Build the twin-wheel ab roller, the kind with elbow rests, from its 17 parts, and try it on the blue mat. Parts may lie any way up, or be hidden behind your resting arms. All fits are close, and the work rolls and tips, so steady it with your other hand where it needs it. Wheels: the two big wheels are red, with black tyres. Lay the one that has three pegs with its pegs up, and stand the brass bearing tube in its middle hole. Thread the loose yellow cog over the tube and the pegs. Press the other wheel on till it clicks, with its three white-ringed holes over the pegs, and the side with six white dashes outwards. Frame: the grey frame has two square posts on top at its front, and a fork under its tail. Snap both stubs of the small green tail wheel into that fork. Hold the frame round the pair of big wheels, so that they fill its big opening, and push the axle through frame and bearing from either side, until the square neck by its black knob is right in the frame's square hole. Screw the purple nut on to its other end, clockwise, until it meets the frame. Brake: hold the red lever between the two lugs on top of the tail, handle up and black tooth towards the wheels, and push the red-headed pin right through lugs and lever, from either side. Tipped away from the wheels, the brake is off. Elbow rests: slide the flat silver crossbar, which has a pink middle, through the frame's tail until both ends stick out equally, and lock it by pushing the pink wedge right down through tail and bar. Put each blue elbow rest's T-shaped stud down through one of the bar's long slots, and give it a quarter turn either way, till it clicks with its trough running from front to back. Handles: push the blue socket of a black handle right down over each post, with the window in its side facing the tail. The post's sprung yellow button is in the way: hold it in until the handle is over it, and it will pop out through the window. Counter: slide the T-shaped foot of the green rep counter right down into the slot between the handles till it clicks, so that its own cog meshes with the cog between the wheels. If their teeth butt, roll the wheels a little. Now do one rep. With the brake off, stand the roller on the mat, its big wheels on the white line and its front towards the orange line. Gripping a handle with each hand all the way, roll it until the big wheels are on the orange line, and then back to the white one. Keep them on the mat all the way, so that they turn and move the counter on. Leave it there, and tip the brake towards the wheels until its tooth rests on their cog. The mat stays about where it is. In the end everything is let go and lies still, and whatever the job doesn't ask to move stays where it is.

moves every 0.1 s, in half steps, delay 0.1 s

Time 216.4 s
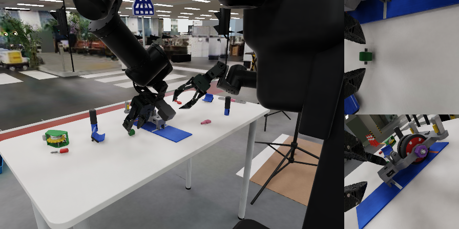C521 R503578485426553459565570472040e623545473 L459600465461587532436500423048e460484387

L495516504
L495516504
L497512502
L498506501500500500460
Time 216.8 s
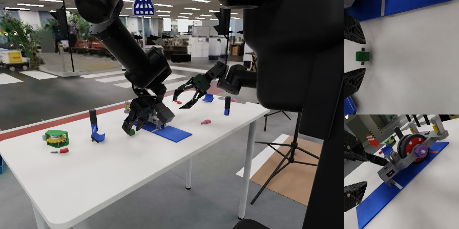C521 R503578485426553459565570472040e623545473 L457603466461587532436500423048e460486388

L500502500500500500460
L500500500500500500461
L500500500500500500467
L500500500500500500467
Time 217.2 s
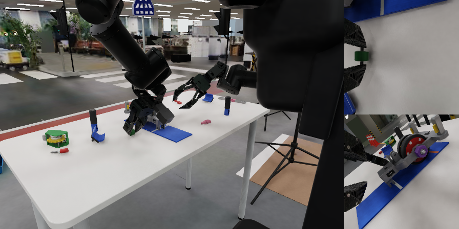C521 R503578485426553459565570472040e623545473 L457603466461587531437500423033e460485388

L500500500500500500467
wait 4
R519488518510500503500 L500476500499500498490
R541476536520500502500 L500450500495500497490
R554472549522500503500 L497430505496500498490
R538482531515498503500 L495446509
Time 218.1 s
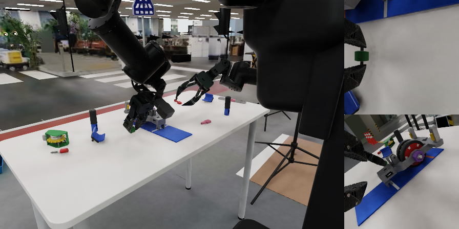C521 R507575490425555463564574479040e627544474 L458598465463588529437498423033e460482387

R539486533516498500500 L509454505493502495490
R548486538520498502500 L524454501485502491490
R558486551522498503500 L525436516488502492490
R543494535516500500500 L517454515493502495490
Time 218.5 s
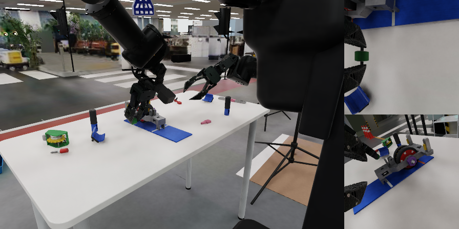C521 R516571497424557469563577489040e634541477 L461589465467592522436496423033e460475387

R541496536516500500500 L528474516492504493490
R551494539518498501500 L551492513488504489490
R560496552522498498500 L562490520488504489490e512506531
R541498536514498499500 L541492513492504493490
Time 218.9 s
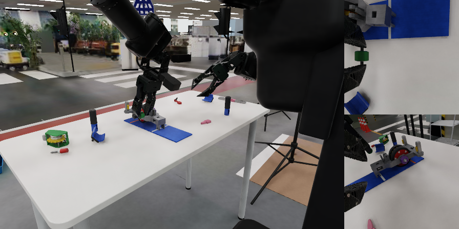C521 R525570505424560475562578500040e640537478 L470584467474595516434494425033e461471391

R541500536516498500500 L547498514493504491490
R552502543520498499500 L557500511490504487490
R562500553522498498500 L566498516489506486490
R541500536514500499500 L542498510493504491490
